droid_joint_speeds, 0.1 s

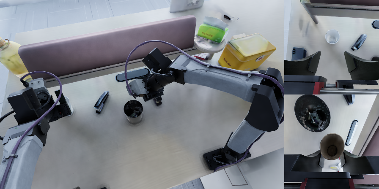R joints 35 100 81 -42 -12 -65, 345 -60 143, 27 45 -85, 92 15 36, 47. L joints 5 71 50 -17 0 0, 353 337 165, 78 6 -63, 7 -100 0, 86. Camera -24 80 747, 50 -15 -85, -29 -96 0

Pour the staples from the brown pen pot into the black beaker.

[-0.11, -0.39, -0.46, 0.38, -0.01, 0.35, 0.54, 0.00, 0.00, 0.00, 0.00, 0.00, 0.00, 0.00]
